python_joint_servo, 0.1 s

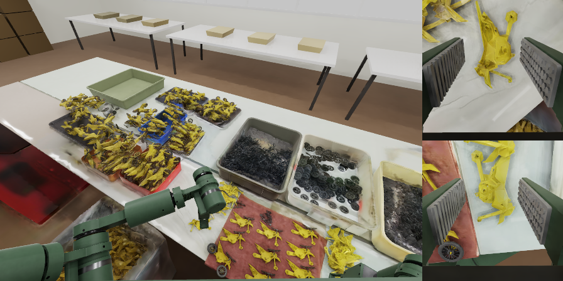R joints 76 -67 62 129 13 -104 -106, 205 -433 58, 1 0 -100, -60 -80 0, 51. L joints -120 -118 157 -56 -14 92 15, 461 20 64, 8 1 -100, -99 -10 -8, 51. Torso joints 246. Base. Camera 112 1 834, 74 -2 -67, -1 -100 1
right.servo_j([1.325, -1.178, 1.085, 2.245, 0.219, -1.823, -1.856])
right.gripper.move(0.051)
left.servo_j([-2.102, -2.051, 2.736, -0.984, -0.237, 1.603, 0.261])
left.gripper.move(0.051)
torso.move(0.246)
base.move(0.000, 0.000, 0.000)

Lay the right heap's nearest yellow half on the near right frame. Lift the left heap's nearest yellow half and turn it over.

right.servo_j([1.319, -1.178, 1.086, 2.231, 0.216, -1.804, -1.859])
right.gripper.move(0.052)
left.servo_j([-2.098, -2.052, 2.736, -0.971, -0.234, 1.588, 0.262])
left.gripper.move(0.053)
